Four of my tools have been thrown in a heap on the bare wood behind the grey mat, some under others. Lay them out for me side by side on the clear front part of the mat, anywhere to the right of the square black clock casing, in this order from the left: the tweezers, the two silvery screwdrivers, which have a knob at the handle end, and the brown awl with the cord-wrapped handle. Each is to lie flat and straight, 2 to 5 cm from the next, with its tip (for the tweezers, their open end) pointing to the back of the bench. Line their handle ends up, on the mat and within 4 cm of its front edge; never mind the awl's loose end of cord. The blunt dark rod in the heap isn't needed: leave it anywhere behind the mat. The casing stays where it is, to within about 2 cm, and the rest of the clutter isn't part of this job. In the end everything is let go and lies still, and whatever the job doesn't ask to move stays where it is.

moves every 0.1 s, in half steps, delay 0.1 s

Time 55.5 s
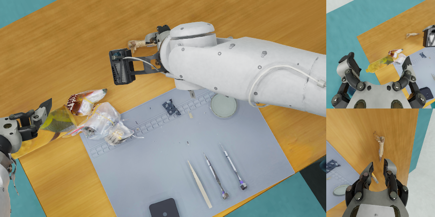C577 R496712334472588538487457589029e575621275 L429675294490556582600506508121e447670176

R487504509500508506500
R487504509498506504500
R490502503
R492500497
R494500496
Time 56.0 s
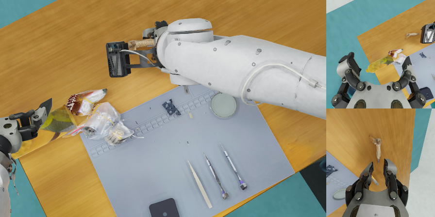C577 R494713336472588539493457590029e573622275 L429675294490556582600506508121e447670176

R496500498
R496500498
R496500496
R496500496
R496500498
hold
R496500498
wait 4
R493518508
R487536517500502502500
R485548519
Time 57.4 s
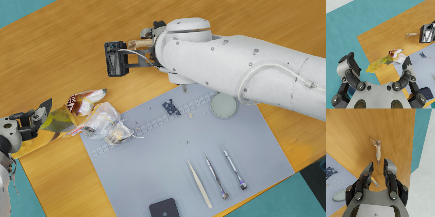C577 R493714337471587539494458590029e571624274 L429675294490556582600506508121e447670176

R485552517
R489540513
R491530509
R493522510
R495518508
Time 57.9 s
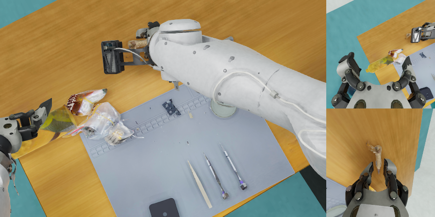C577 R490724341471587539494458590029e560630270 L429675294490556582600506508121e447670176

R496514506
R498512504
R498514504500500498490
R496516506500500498490
R496510504500500500475
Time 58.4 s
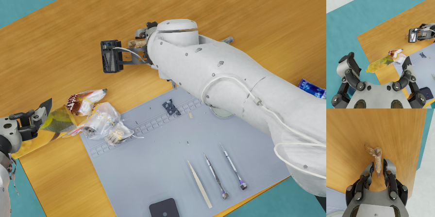C577 R489727343471587539494458591023e554633267 L429675294490556582600506508121e447670176

R498504500500500500480
R500504498500500500486
R502504498500500498486
R502504498500498498486
R502492498
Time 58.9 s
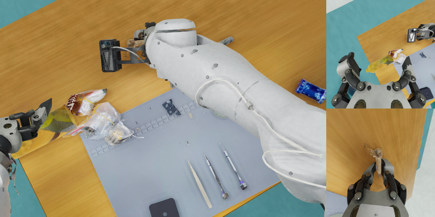C577 R488728344471587539494458590015e551634265 L429675294490556582600506508121e447670176

R502480498
R502460502
R504442506
R501458508
R501482508
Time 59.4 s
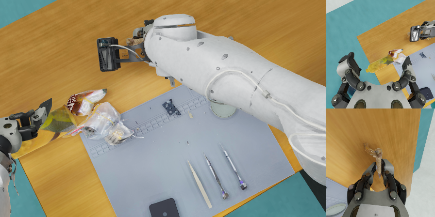C577 R488721342471588538493458591015e558629270 L429675294490556582600506508121e447670176

R502498504
R502498502
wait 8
R509492491500496496490
R515486481501490492490
R528474470499478488490
R541468461497472482490
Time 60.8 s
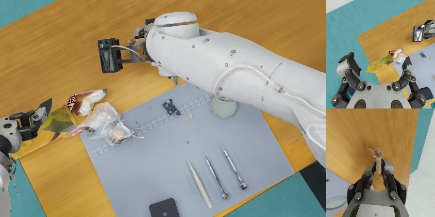C577 R490718340472589537487459590015e563626272 L429675294490556582600506508121e447670176

R547472459497470480490
R545480455497468480490
R545492453497466480490
R545498453497466482490
R546502451495466482490e542484503
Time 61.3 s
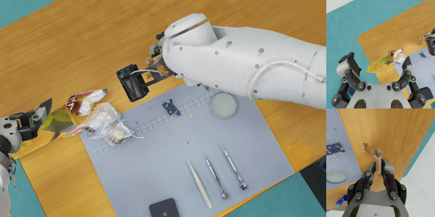C577 R501713327479594527455466582015e575616276 L429675294490556582600506508121e447670176

R546502451495466482490e538486501
R542502451493468485490
R544502451493466485490
R547502453493466485490
R548502451493466485490
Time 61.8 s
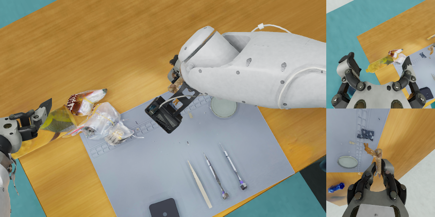C577 R513714314486598517427479565015e583610276 L429675294490556582600506508121e447670176

R546502451493466485490
R546504451493464487490e508458501
R546502451491464489490e502452500
R549500455493464487490
R545500453493464487490
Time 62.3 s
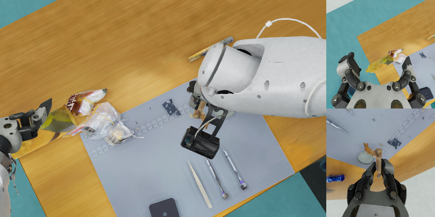C577 R525714302493600506408491538015e587601276 L429675294490556582600506508121e447670176

R546504449491466489490
R546504451489466489490e490458497
R548502451489464491490e484454497
R547500455491462491490
R548502451489464491490
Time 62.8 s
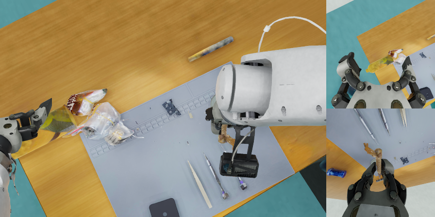C577 R536714289500600496400501506015e586593275 L429675294490556582600506508121e447670176

R546502451488466493490
R546502451488466493490
R546502449486464495490
R546504449486464495490
R530502472492480495490
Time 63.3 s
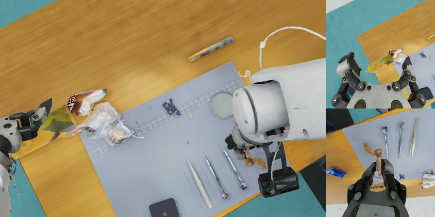C577 R548715277508599486404504473015e586587275 L429675294490556582600506508121e447670176

R519518481494488498490
R517530483494486500490
R522534477494486498490
R515524483496492498490
R509522491
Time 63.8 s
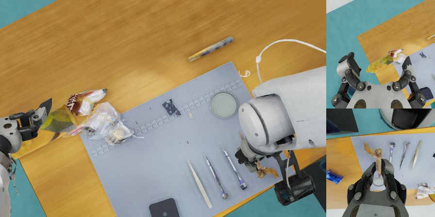C577 R553719272511598483408503461015e584589275 L429675294490556582600506508121e447670176

R504522498
R504522498
R504518498
R504514498
R502514498
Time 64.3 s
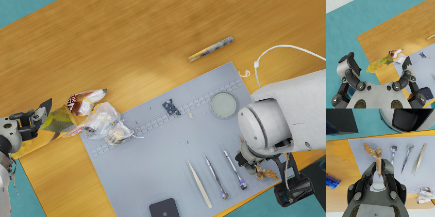C577 R553723272511598482408503461015e583592276 L429675294490556582600506508121e447670176

R502516498
R502516498
R502510498500498498514
R502506498500498498513
R502504500500498500511
